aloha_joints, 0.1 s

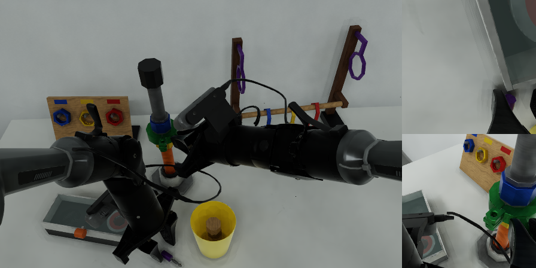R joints 38 116 -73 -49 -17 41, 412 79 160, 57 70 -44, 78 -63 0, 10. L joints -23 113 -64 -18 49 -67, 287 121 17, -12 -20 -97, 83 -56 1, 29. Camera 10 33 579, 70 2 -71, -1 -100 -4
[-0.405, 1.970, -1.120, -0.323, 0.857, -1.168, 0.29, 0.670, 2.027, -1.271, -0.861, -0.295, 0.712, 0.10]

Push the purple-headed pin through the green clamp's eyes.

[-0.416, 1.970, -1.107, -0.335, 0.855, -1.159, 0.30, 0.670, 2.027, -1.271, -0.861, -0.295, 0.712, 0.00]
